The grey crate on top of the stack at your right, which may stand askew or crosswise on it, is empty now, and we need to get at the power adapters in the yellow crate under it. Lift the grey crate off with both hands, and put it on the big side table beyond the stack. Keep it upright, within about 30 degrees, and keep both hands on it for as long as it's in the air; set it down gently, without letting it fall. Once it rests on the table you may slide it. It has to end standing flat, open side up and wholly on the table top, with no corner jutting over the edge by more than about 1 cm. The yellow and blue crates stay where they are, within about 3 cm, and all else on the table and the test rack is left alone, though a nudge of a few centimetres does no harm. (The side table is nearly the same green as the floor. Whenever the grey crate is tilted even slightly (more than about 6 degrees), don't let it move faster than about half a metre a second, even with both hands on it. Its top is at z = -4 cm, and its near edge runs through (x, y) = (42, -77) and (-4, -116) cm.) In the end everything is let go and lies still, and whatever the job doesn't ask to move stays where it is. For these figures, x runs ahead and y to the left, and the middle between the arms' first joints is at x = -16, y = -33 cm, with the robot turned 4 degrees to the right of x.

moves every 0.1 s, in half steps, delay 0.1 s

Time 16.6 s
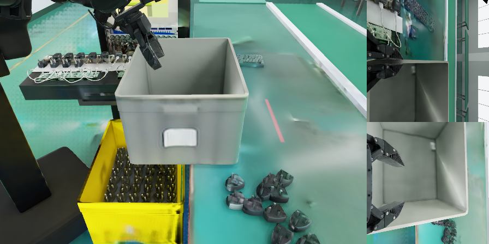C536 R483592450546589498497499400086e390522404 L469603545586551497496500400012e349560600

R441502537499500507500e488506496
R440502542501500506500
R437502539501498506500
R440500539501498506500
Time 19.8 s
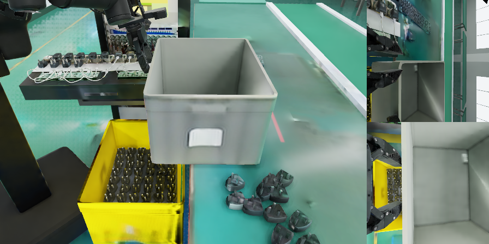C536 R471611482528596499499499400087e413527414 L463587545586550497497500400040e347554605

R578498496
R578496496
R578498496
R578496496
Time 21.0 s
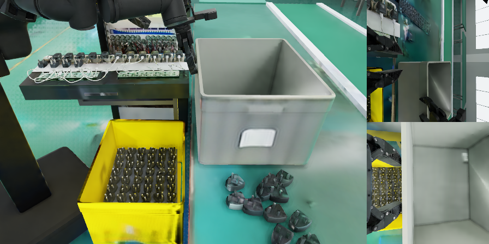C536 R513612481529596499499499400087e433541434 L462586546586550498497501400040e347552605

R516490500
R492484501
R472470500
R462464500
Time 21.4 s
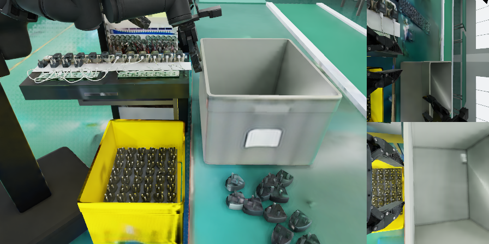C536 R516610481529596499498500400087e435542436 L462586545586550498497500400040e347552605

R467460499
R476462498
R484466500 Le502488501
R493478499 Le502486501
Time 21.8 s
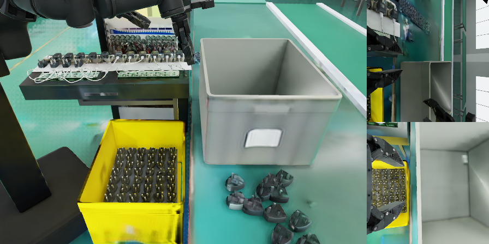C536 R509602481529596499498499400087e432539431 L462586545586550497497500400040e347552605

R494482501
R492482501
R492482501
R494484501
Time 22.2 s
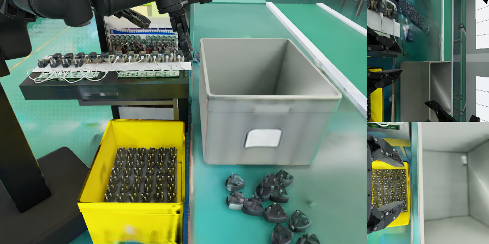C536 R507599481529596499498499400087e431538430 L462586545586550498497500400040e347551605

R496486499
R497488500
R496488499
R494488501
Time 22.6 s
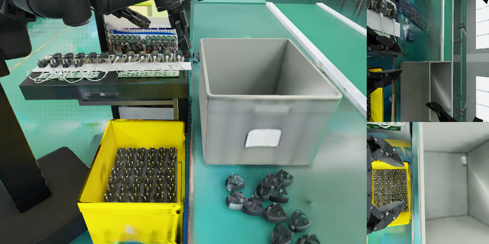C536 R506596481529596499498499400087e430537429 L462586545586550498497500400040e347550605

R497490500
R500494500
R500496500
hold
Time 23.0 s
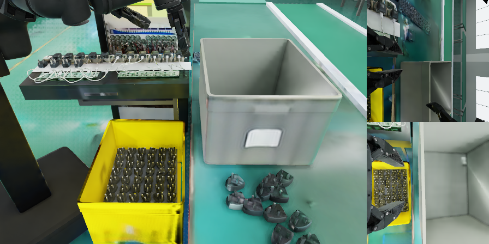C536 R505595481529596499498499400087e430537428 L462586545586550498497500400040e347550605

hold
hold
hold
hold
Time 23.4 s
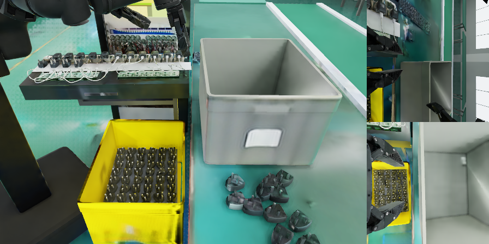C536 R505595481529596499498499400087e430537428 L462586545586550498497500400040e347550605

hold
hold
hold
hold
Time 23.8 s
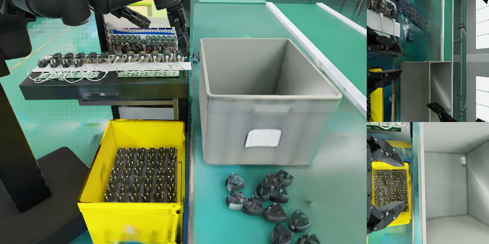C536 R505595481529596499498499400087e430537428 L462586545586550498497500400040e347550605

hold
hold
hold
hold
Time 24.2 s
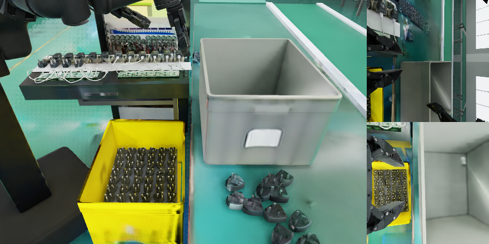C536 R505595481529596499498499400087e430537428 L462586545586550498497500400040e347550605

done
